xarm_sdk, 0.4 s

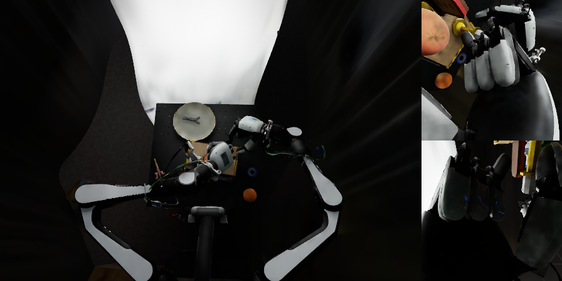R 459 -89 120, -60 72 -34, -77 -64 0, 35, tips 40 101 69, 43 43 78, 23 76 1, 39 72 -12, 53 71 -25. L 394 6 160, 7 3 -100, 56 -83 1, 73, tips 30 -122 78, 34 -25 88, 15 -76 10, 30 -76 -4, 44 -76 -15. Camera 64 6 1184, 37 0 -93, 3 -100 1
right.set_servo_cartesian([458.8, -88.7, 120.2, -179.2, 70.2, -49.6])
right.set_gripper_position(310)
right.move_thumb(40.3, 100.7, 68.7)
right.move_index(43.3, 43.4, 77.9)
right.move_middle(23.1, 75.8, 0.5)
right.move_ring(38.8, 72.2, -11.8)
right.move_little(53.2, 71.1, -24.9)
left.set_servo_cartesian([394.4, 6.0, 159.9, 179.5, -4.2, 34.3])
left.set_gripper_position(664)
left.move_thumb(30.4, -121.8, 77.7)
left.move_index(34.0, -25.3, 88.1)
left.move_middle(14.8, -76.4, 9.9)
left.move_ring(30.4, -76.2, -3.8)
left.move_little(43.9, -76.4, -14.8)

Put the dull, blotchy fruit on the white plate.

right.set_gripper_position(282)
right.move_thumb(40.3, 100.8, 68.7)
right.move_index(43.3, 43.3, 77.9)
left.set_servo_cartesian([394.3, 8.9, 129.4, 180.3, -4.1, 34.4])
left.set_gripper_position(564)
left.move_thumb(30.5, -121.4, 77.8)
left.move_index(34.1, -25.7, 88.0)
